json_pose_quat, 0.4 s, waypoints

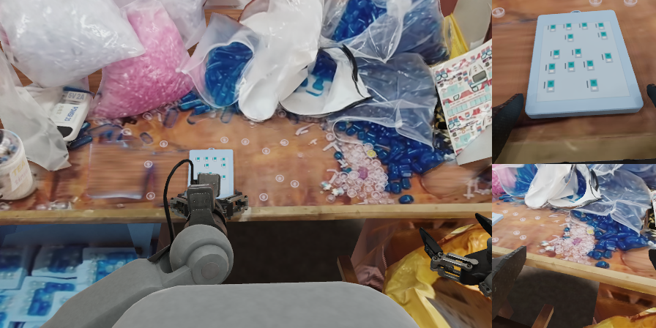R 424 -329 171, 93 26 -28, 27 -96 1, 100. L 594 68 9, 79 1 -62, 2 -100 1, 100. Camera 7 12 864, 61 -2 -79, -1 -100 1
{"right": {"position": [0.424, -0.329, 0.171], "rotation": [0.076, -0.791, -0.113, -0.596], "gripper": 0.100}, "left": {"position": [0.594, 0.068, 0.009], "rotation": [0.002, 0.899, 0.010, 0.439], "gripper": 0.100}}

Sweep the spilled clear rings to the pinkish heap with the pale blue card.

{"left": {"position": [0.595, 0.067, 0.009], "rotation": [-0.001, 0.899, 0.008, 0.438], "gripper": 0.084}}
